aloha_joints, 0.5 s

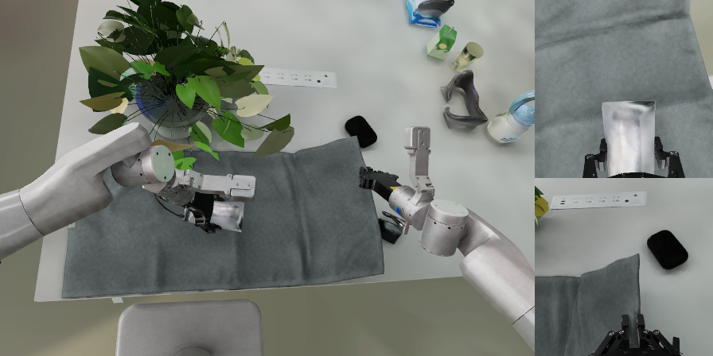R joints 78 91 -104 -112 98 17 -16, 450 -395 138, 71 10 -70, 6 -100 -8, 9. L joints -61 27 77 -92 -21 45 -54, 372 -51 78, -6 -52 -85, -99 13 0, 56. Camera 147 -1 860, 36 -20 -91, -7 -98 19
[-1.069, 0.475, 1.341, -1.606, -0.363, 0.782, -0.946, 0.79, 1.361, 1.582, -1.812, -1.956, 1.714, 0.301, -0.287, 0.13]

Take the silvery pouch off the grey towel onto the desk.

[-0.972, 0.682, 1.212, -1.708, -0.396, 0.840, -0.883, 0.22, 1.486, 1.676, -1.675, -2.045, 1.862, 0.517, -0.311, 0.00]
